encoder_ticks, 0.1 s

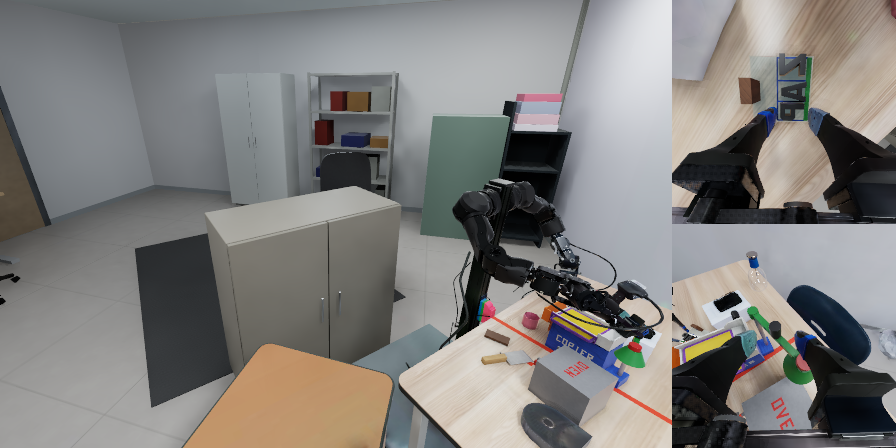R joints 64 30 -61 49 58 40 -21, 478 -65 266, 50 72 -48, 82 -57 0, 47. L joints -22 -60 66 68 -34 -29 7, 229 251 23, 23 -35 -91, -83 -56 0, 40. Camera 590 -1112 843, -76 52 -39, 56 83 0
2773,2390,1349,2606,2703,2508,1805,47,1796,1367,2802,2817,1663,1712,2130,40

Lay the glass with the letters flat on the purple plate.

2773,2390,1349,2606,2703,2508,1805,48,1791,1308,2791,2898,1623,1712,2171,40
